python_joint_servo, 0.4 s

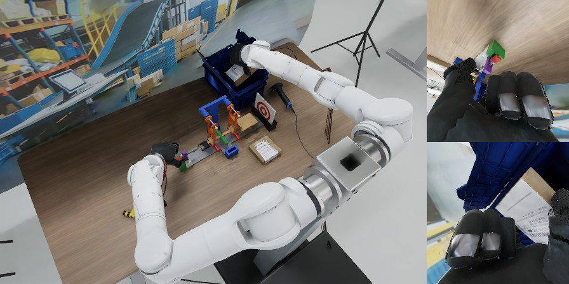R joints -31 -67 40 -56 -85 -15 43, 659 -279 188, -6 -34 -94, -100 5 4, 58, tips -31 -96 195, -25 -183 195, -19 -128 102, 4 -122 105, 16 -120 95. L joints 56 -24 -33 -88 22 -25 -11, 451 241 130, -21 -46 -86, 96 -27 -9, 47, tips -28 105 196, -28 168 200, -21 118 118, -1 114 120, 10 115 110. Camera -109 453 1187, 43 -31 -85, -58 -81 0
right.servo_j([-0.548, -1.173, 0.690, -0.985, -1.491, -0.259, 0.747])
right.gripper.move(0.058)
right.move_thumb(-0.031, -0.096, 0.195)
right.move_index(-0.025, -0.183, 0.195)
right.move_middle(-0.019, -0.128, 0.102)
right.move_ring(0.004, -0.122, 0.105)
right.move_little(0.016, -0.120, 0.095)
left.servo_j([0.975, -0.417, -0.584, -1.544, 0.390, -0.434, -0.184])
left.gripper.move(0.047)
left.move_thumb(-0.028, 0.105, 0.196)
left.move_index(-0.028, 0.168, 0.200)
left.move_middle(-0.021, 0.118, 0.118)
left.move_ring(-0.001, 0.114, 0.120)
left.move_little(0.010, 0.115, 0.110)

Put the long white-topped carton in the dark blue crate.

right.servo_j([-0.574, -1.245, 0.645, -0.795, -1.541, -0.190, 0.603])
right.gripper.move(0.054)
left.gripper.move(0.046)
left.move_index(-0.028, 0.169, 0.200)
